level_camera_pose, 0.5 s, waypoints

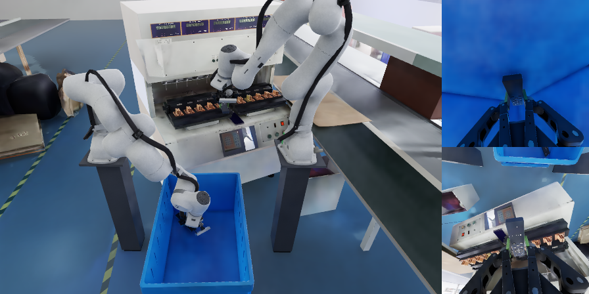R 16 629 1353, -5 94 33, -99 0 -17, 35. L -191 1196 1050, -32 87 36, -74 0 -67, 35. Camera 800, 0 55 83, 100 0 0
R504657588495594533401500483035 L452799513468587536426500433035

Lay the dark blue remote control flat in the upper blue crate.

R504657588494594533401500483000 L453801512468588536426500433000
